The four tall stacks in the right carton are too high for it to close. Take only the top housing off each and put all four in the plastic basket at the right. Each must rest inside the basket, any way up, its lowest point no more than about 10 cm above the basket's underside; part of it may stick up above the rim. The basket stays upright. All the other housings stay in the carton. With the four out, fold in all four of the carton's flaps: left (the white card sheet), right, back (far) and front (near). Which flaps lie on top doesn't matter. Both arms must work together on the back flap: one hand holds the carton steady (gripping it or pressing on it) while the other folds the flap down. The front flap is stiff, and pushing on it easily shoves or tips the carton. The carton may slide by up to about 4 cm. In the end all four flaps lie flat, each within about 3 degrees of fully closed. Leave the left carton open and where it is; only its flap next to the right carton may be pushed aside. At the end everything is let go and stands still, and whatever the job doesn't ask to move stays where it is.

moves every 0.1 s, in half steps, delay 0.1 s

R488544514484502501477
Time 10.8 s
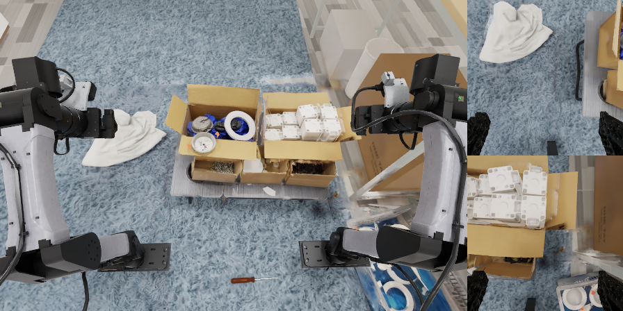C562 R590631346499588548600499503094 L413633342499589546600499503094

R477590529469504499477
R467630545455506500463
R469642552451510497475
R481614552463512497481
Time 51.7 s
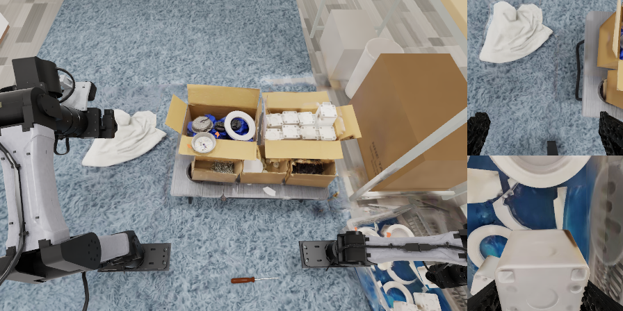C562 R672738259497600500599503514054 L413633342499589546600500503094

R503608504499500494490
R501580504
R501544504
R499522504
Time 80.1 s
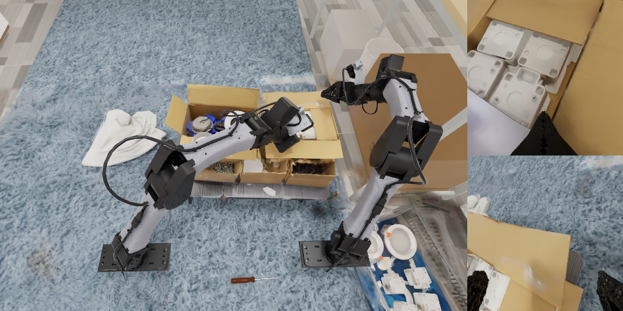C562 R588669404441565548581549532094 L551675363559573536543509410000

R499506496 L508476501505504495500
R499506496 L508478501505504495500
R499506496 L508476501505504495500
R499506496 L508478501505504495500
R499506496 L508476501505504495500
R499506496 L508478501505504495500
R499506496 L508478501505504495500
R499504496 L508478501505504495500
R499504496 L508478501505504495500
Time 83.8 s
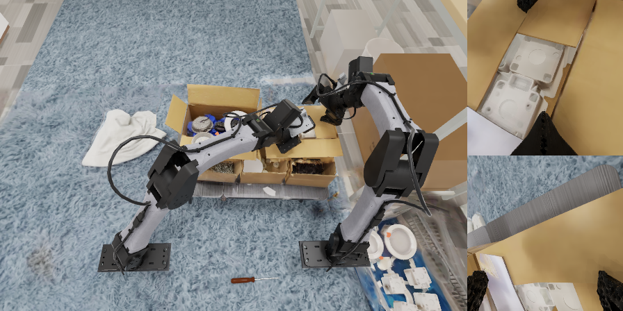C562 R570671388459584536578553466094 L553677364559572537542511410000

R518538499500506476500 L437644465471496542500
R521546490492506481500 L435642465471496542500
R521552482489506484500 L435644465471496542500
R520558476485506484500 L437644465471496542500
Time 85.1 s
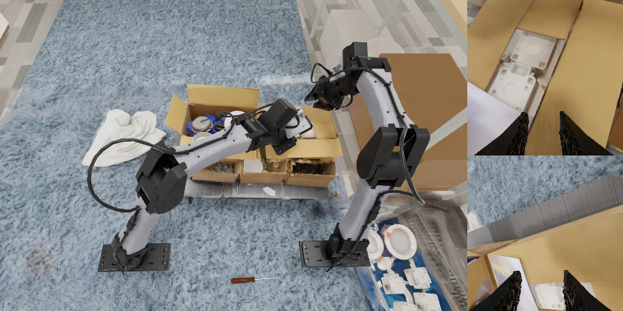C562 R565667391458587525581548467025 L547666357559572536540513409037

R466542433451478509476 L432472449518514556513
R479534443466484504492 L432496460518514566519
R490530455478488502500 L429504466521514571513
R498526464486492501500 L430522474520514576518
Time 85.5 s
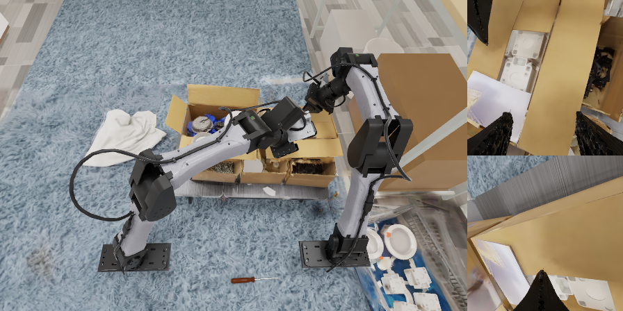C562 R561672386453588508582547466000 L543659351547578541528531409061

R501532469489494498500 L429542478519514580512
R503534471489496498500 L435570487510508565507
R504532479493496497500 L440582497505504548500
R504522487 L449564501501500530500
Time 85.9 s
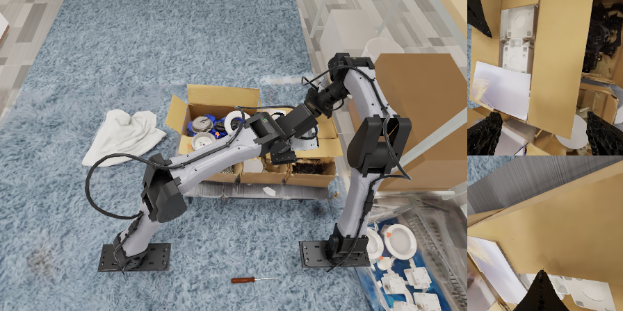C562 R560676383453588503582545464000 L539664348529585544512543410073

R504520491 L460544501502498520500
R504516491 L476512504504498509500
R504516489 L483496507505498505500
R506516489 L483494507505496505500
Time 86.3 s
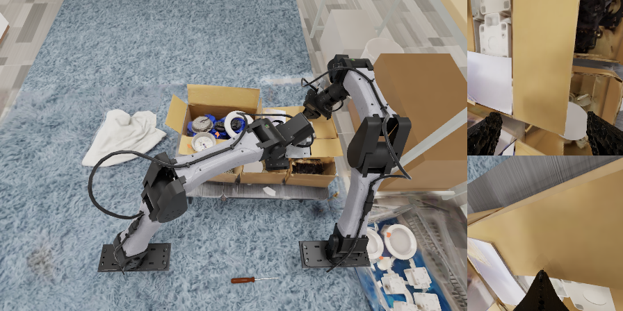C562 R560677383452588503581546464000 L536671348523587543508542410073

R506516489499496496500 L483494505503496506500
R506516489499496494500 L483494505503496506500
R506516489499496494500 L483494505503496504500
R506516489499496494500 L483494505503496504500
R506516489499496494500 L483494505503496504500
R506516489499496494500 L483496505503496504500
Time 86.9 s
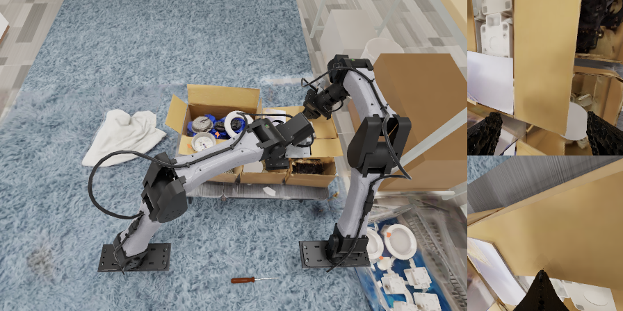C562 R560677383451587503581546464000 L536670348523587543508543410073

R506516489497498494500 L483494505
R506516489497498494500 L484496503
R506516489497498494500 L486496501
R506516489497498494500 L486496501
R506516489497498494500 L486496501
R506516489497498494500 L486496501
R506516489497498494500 L486496501
R506516489497498494500 L488494500
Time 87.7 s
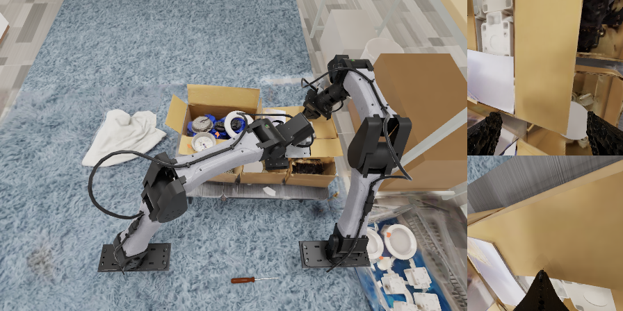C562 R560677383451587504581547465000 L535671348521587544508543410073

R506516489497498494500 L490490500
R506516489497498494500 L492488499
R506516489497498494500 L494488499
R506516489497498494500 L494488499
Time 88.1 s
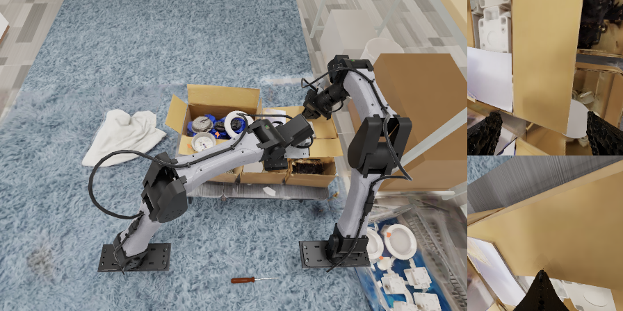C562 R560677383451587504581547465000 L535672348520587544508544410073

R506516489497498494500 L494486499
R506516489497498494500 L496486499
R506516489497498494500 L496486499
R508516488497498494500 L496486499
R506500491501498494500 L496486499
R507486493505498495500 L494486499
R506484501507498495500 L496486499
R508480509509498494500 L496486499
R508488511509498494500 L496486499
R506492513507498495500 L496486499
R506502511505498495500 L496486499
R508508509501498494500 L496486499
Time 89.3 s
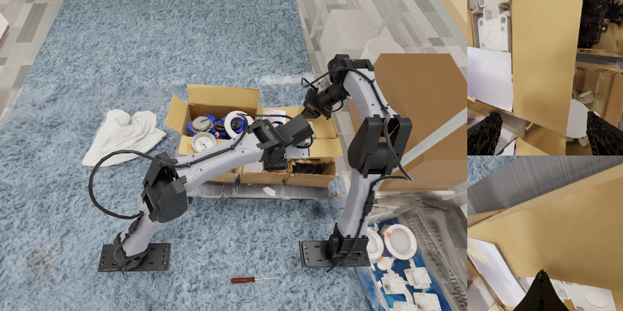C562 R560676384451587505581547466000 L535672348520587544508544410073

R507516507499498494500 L496486499
R507520505497498494500 L496488499
R507516503497498494500 L496494499
R507516503497498494500
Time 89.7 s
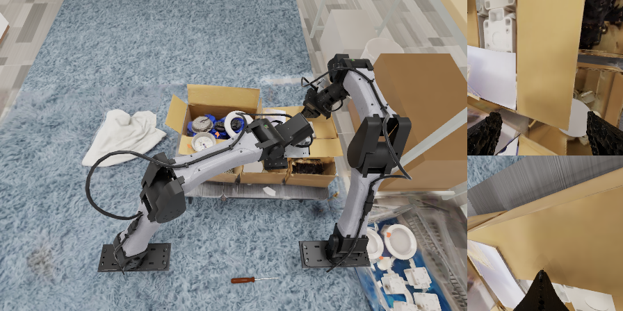C562 R560677385451587505581547466000 L535670348522587545508544411073

R506516501497498494500 L496504499
R508516501499498494500 L496506499
R508516501499498494500 L496506499
R508516499497498494500 L496506501
R508516499497498494500 L496506501
R508516499497498494500 L498504498
R508516499497498494500 L496506499
R508516499497498494500 L496506501
R508516499497498494500 L496506501
R508516499497498494500 L496506499
R508516499497498494500 L496506499
R508516499497498494500 L496506501
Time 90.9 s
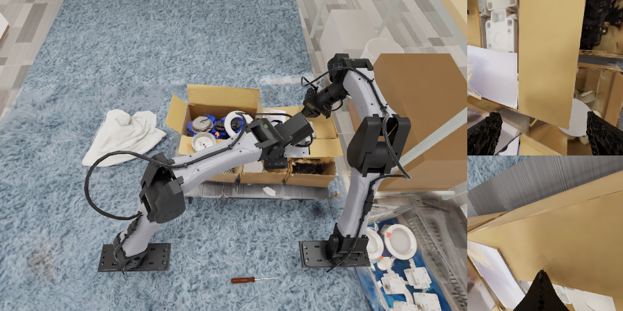C562 R560677385451587505581548466000 L535669348522587545508545411073

R508516501499498494500 L496506501
R506514501 L498506498
R506514499 L496506499
R506514499 L496506499
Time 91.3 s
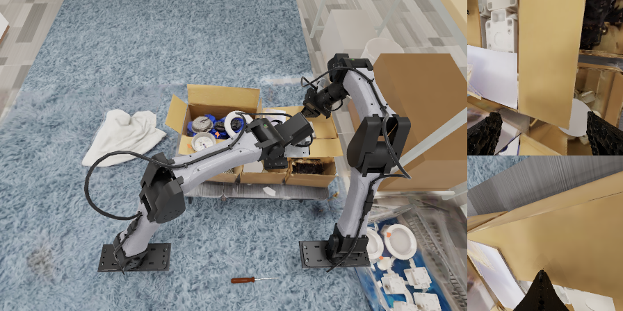C562 R560677385451587505581548467000 L535669348522587545508545411073

R506514499 L496506499
R506514497 L496506499
R506514497 L496506501
R506514497 L496506499
R506514497 L498504500
R506514497495500495500 L498504500
R506514497 L498504498
R513534492486500488500 L497534509498496502500
R522552486476500482500 L497564517498494500500
R527568469467500477500 L499576518498494498500
R533584449460498473500 L508566523501494494500
R539600434454498468500 L519532525502496489500
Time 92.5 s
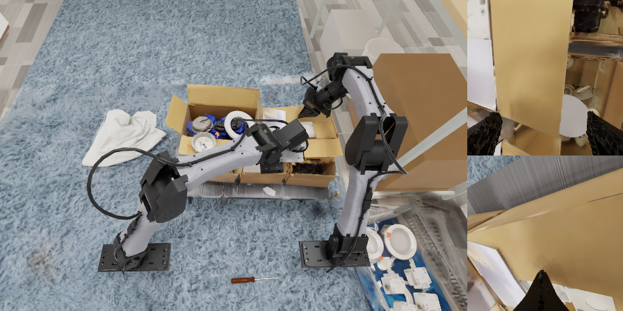C562 R560677385451587502582546465000 L531680348517589543507542410073

R546614418445496463500 L522514522504496489500
R550620404436494461500 L519504529515496493500
R551626391430494460500 L513498536526494495500
R551622391430494460500 L509494539535494500500
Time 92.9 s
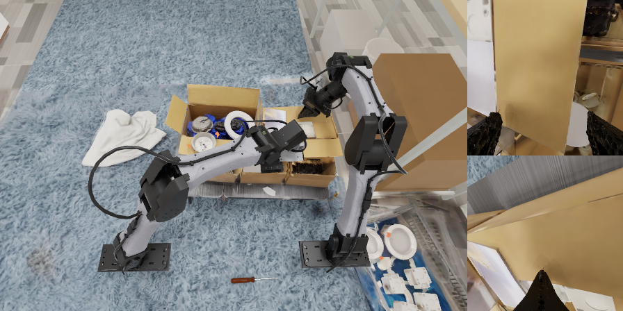C562 R560677385452588502582546465000 L533680351518586548510547412073

R551618389430494460500 L508484535539494501500
R551616389430494460500 L516432534541494493496
R551614389432494460500 L527390528540494483500
R551614389432494460500 L534370530537494477492
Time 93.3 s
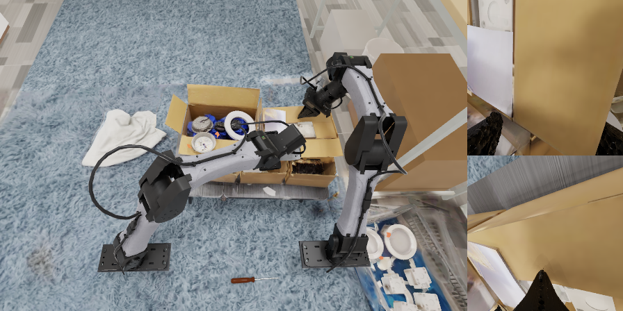C562 R560677385452588502582546465000 L531677355514578560512559420070

R551614389432494460500 L538364542535492471494
R551616389430494460500 L540366554535492469492
R551616389430494460500 L544370561535492467494
R551614389432494460500 L542382576535492467492
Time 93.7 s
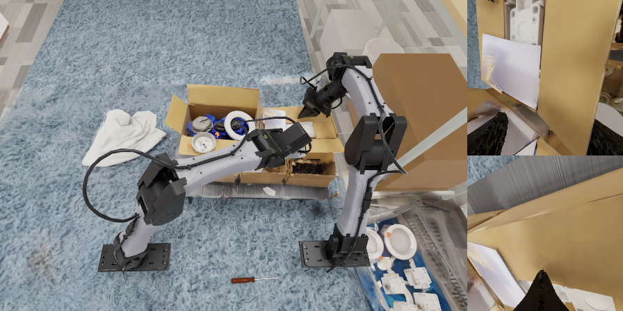C562 R560677385452588502582546465000 L534669356516575565512564424061

R551614389432494460500 L542394586535490467494
R551614389432494460500 L539420593527492469492
R551616389430494460500 L542442596523494469494
R551616389430494460500 L540470596517498472493
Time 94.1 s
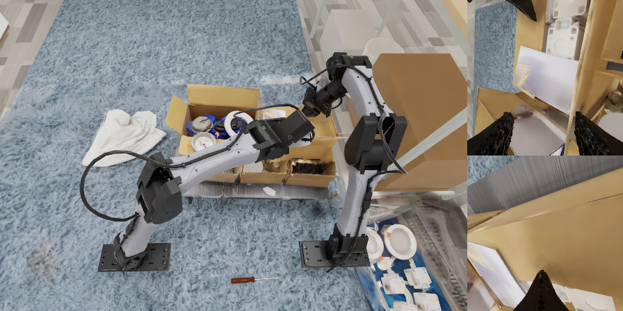C562 R560677385452588502582546465000 L535660362520569569517567428051

R551614389432494460500 L537492593514500475495
R551614389432494461500 L534514589510502476494
R551614389432494461500 L530534588506504479500
R551616389430494462500 L527552582500506480500
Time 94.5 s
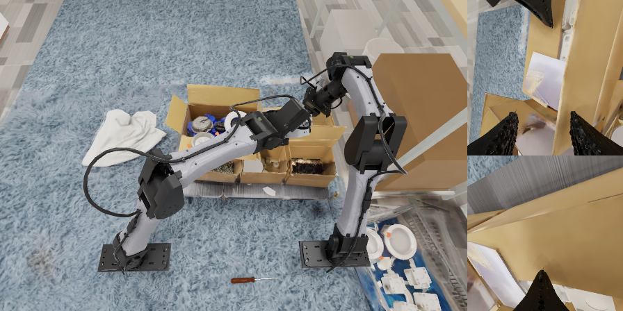C562 R560677385452588502582545465000 L536660368525569568519565427044

R551616389430494462500 L526572577497508482500
R544600407441496466500 L526590566495508485500
R535580425452498472500 L524606557492510487500
R524554451468498481500 L552610531488516488494
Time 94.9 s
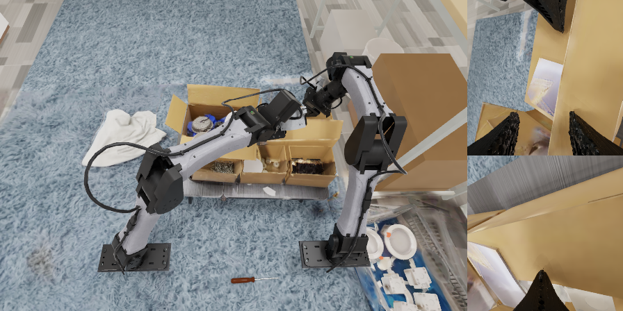C562 R560677385452588502582545465000 L536663374532568566523562425044

R514530475484500489500 L581612508482522489494
R526502487492502491500 L590612502483520495500
R539472503501504494500 L589604498484518499500
R554444506511504494514 L571620497482514501500
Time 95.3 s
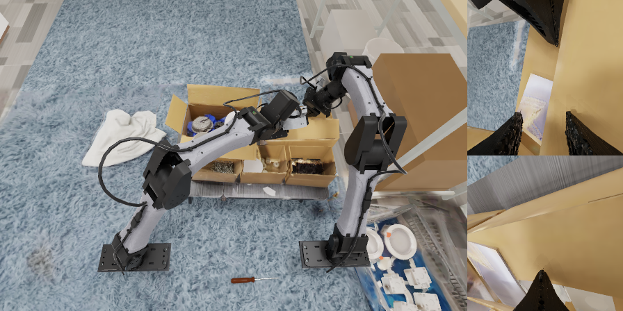C562 R560677386453588501583545466000 L543668378539568563522559422038

R563414509522504496506 L553642490478514504500
R563402487526496489518 L531650482475514507500
R554394470531488478513 L520652476473514507500
R545388447533482470529 L499670464465512519500
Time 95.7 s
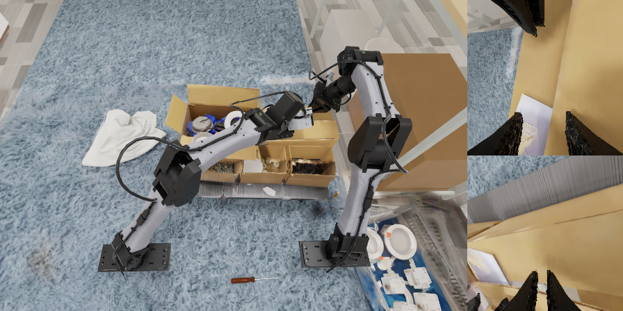C562 R570672389459591510586542470020 L547672379541567561522558421038

R545382433536480465519 L483690448459510530500
R548388428536480463528 L477694443455510534500
R551398436538480463519 L471704440454510539500
R554406441540480460529 L509594474479508508500
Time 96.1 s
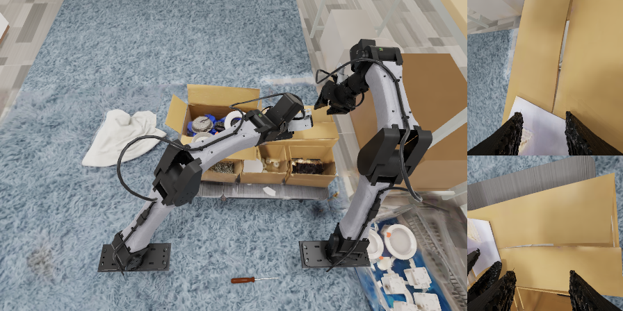C562 R576659379473595518594530485057 L547674379542568561522557421038

R555410445540480460519 L548484506502508479500
R556406449543480460528 L520436488499506482500
R558404451543480460519 L493388471497506484500
R547424467535486471510 L441364446488500488529
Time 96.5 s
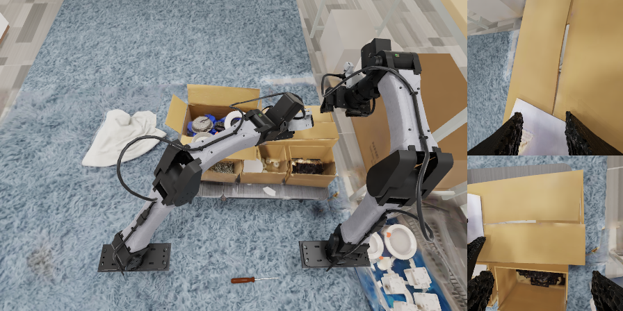C562 R581651370487595528599514500093 L547672378543568559522556420038

R532442484527492481500 L404346428480494491529
R520462496519498491500 L377362415473488495540
R511472496513500496500 L361404415464486501528
R509470496514502498500 L400480441465490508515
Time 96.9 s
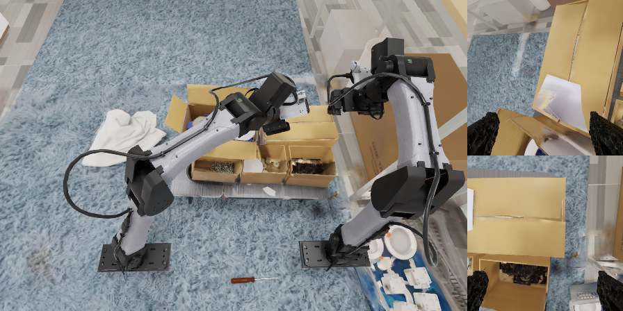C562 R584647368492594533600507505094 L530640367545567559530552420092

R509470494514502498500 L449530463469496510500
R509470494514504498500 L490556479475500509500
R509468494514504498500 L508554486481502506500
R507466495514504499500 L513542494486502502500
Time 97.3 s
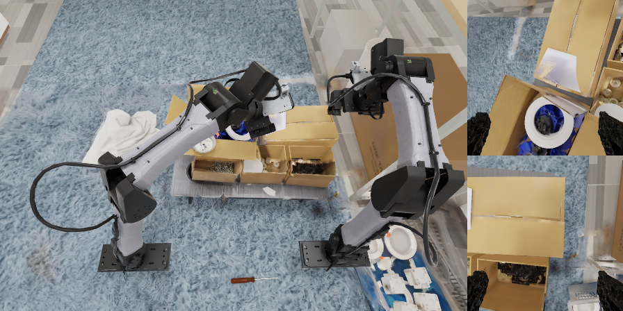C562 R584648368493594533600506505094 L522639363540573555531546417093

R507466495514504499500 L516538497488504502500
R507466495514504499500 L516538497488504502500
R507466495514504499500 L516536499490504500500
R507466495514504499500 L518536499490504500500
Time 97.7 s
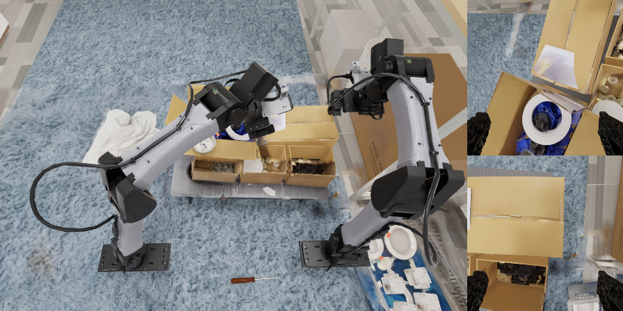C562 R585648368493594533600506505094 L521639362539574555531545416093

R507466495514504499500 L518534499490504500500
R507468495514502499500 L518532501492504499500
R505474495510502500500 L518530501492504499500
R502486498506502501500 L518530501492504499500
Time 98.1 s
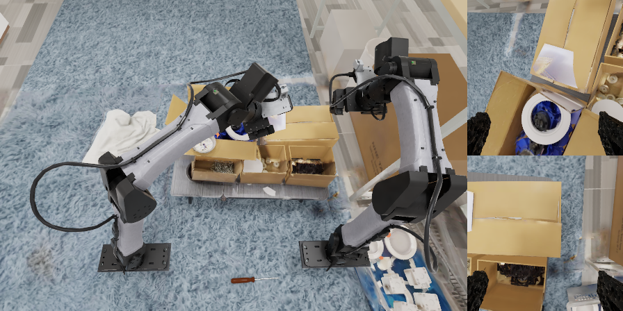C562 R585644368494592538600505505094 L521640362539574554531545416093

L518530501492504499500
L518532501492504499500
L518532501492504499500
L516530501492502499500
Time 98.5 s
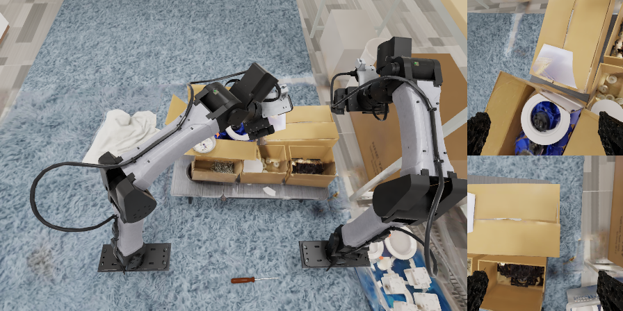C562 R585644368494592539600505505094 L521640362540574554530545416093

L516530501492502499500
L517530503492502499500
L517530503492502499500
L517530503492502501500
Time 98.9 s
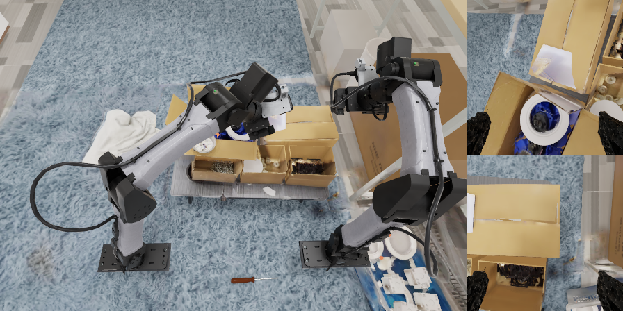C562 R586644368494592539600505505094 L522640362540574554530544416093

L515530503492502501500
L515530503494502501500
L515530503494502501500
L515530503494502501500
L517530503494502501500
L515530503494502501500
L515530503494502501500
L515530503494502501500
L515530503494502501500
L515530503494502501500
L515528503494502501500
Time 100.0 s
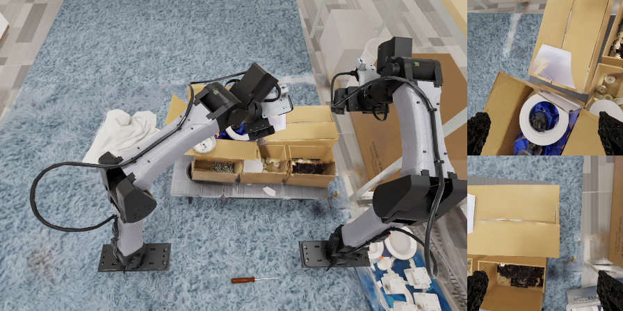C562 R586643368494592539600505504094 L522641362540575553530544415093

L515524503
L511514504
L509504503
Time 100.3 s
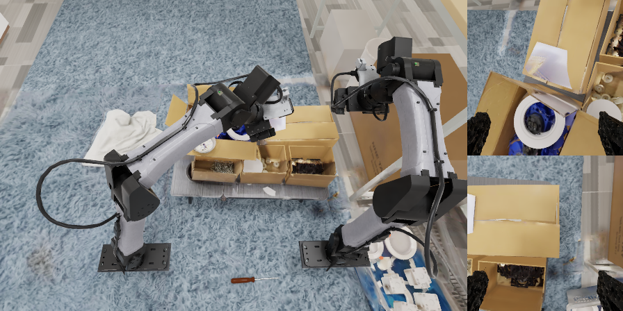C562 R586643368494592539600505504094 L523644362539577551529542414093

done
